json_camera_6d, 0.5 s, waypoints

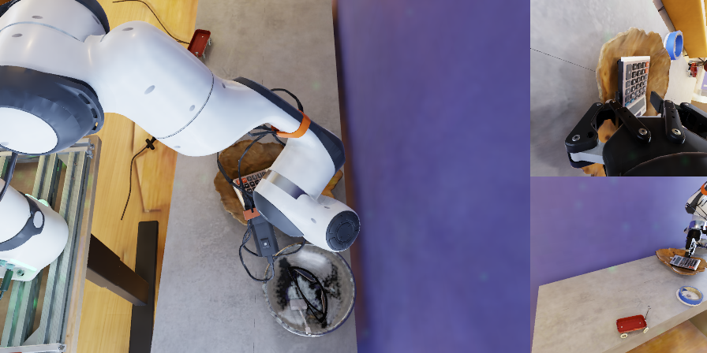R 10 40 965, -34 -14 93, -23 -95 -23, 60. Camera 937, 0 -45 -89
{"arm": {"position": [0.010, 0.040, 0.965], "rotation": [-0.911, 0.293, -0.291, -0.232, -0.946, -0.226], "gripper": 0.060}}

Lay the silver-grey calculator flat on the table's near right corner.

{"arm": {"position": [0.005, 0.042, 0.972], "rotation": [-0.912, 0.294, -0.286, -0.240, -0.948, -0.210], "gripper": 0.061}}
